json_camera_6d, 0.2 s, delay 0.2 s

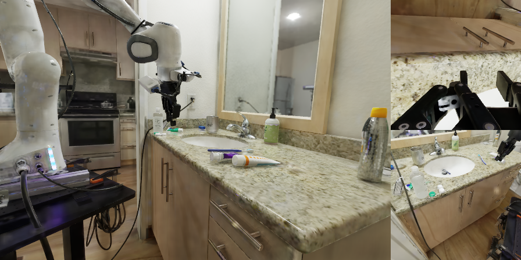R -98 -36 775, -3 89 46, -47 -42 78, 42. Camera 192, 3 -99 -14
{"arm": {"position": [-0.098, -0.036, 0.775], "rotation": [-0.883, 0.190, -0.430, -0.469, -0.421, 0.777], "gripper": 0.042}}

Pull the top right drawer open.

{"arm": {"position": [-0.039, 0.039, 0.670], "rotation": [-0.984, 0.104, -0.142, -0.176, -0.589, 0.789], "gripper": 0.042}}
